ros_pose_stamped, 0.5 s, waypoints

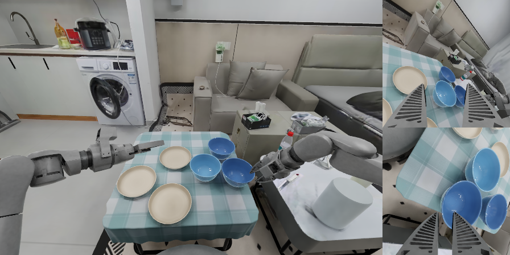R 521 -290 138, 38 23 -90, 77 46 44, 32. L 548 168 287, 66 -67 -34, -36 -68 64, 95. Base. Camera 44 21 713, 84 -1 -55, 0 -100 2
right_pose: {position: {x: 0.5210, y: -0.2898, z: 0.1377}, orientation: {x: 0.481, y: 0.847, z: 0.198, w: 0.110}}
right_gripper: {position: 0.0321}
left_pose: {position: {x: 0.5477, y: 0.1678, z: 0.2871}, orientation: {x: 0.819, y: -0.019, z: 0.412, w: 0.399}}
left_gripper: {position: 0.0949}
base: {forward: 0.0000, left: 0.0000, turn_left: 0.000}

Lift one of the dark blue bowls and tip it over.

left_pose: {position: {x: 0.5724, y: 0.1475, z: 0.3272}, orientation: {x: 0.750, y: 0.154, z: 0.302, w: 0.567}}
left_gripper: {position: 0.1195}
base: {forward: -0.0008, left: 0.0000, turn_left: 0.000}
